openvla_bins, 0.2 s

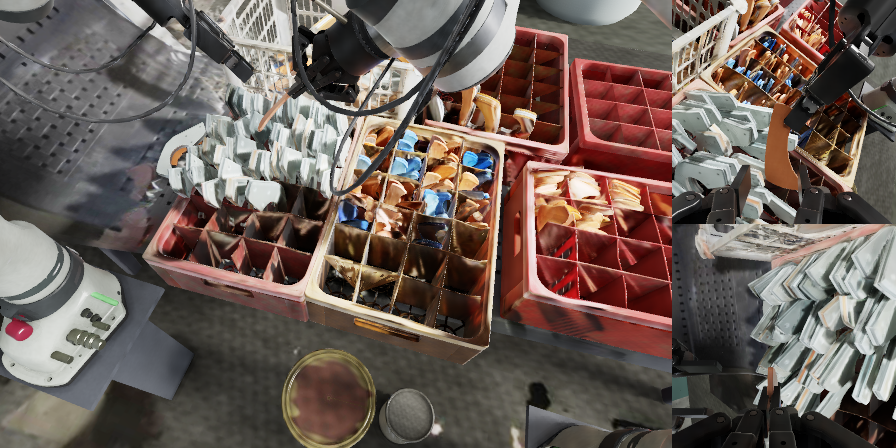R -61 -213 591, -67 20 71, 68 56 48, 4. L -143 -240 583, 67 56 49, 19 51 -84, 43. Camera 718, 0 -53 -85

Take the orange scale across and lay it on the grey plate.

128 128 128 128 128 128 1 131 131 130 128 128 128 127
